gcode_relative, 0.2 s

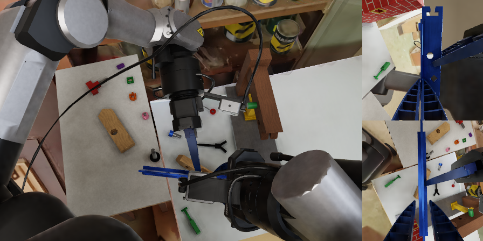R 292 10 215, 2 45 -89, 75 58 31, 25. L 285 63 187, -57 -77 -27, -26 -14 95, 3. Camera 152 -21 775, 29 28 -91, 69 -72 0

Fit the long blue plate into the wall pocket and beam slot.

T1 G91 G1 X0.3 Y-1.0 Z-0.5 A-0.1 B0.1 C-0.1 S23.8
T2 G91 G1 X-0.6 Y-2.8 Z6.6 A0.0 B0.1 C-0.1 S0.0
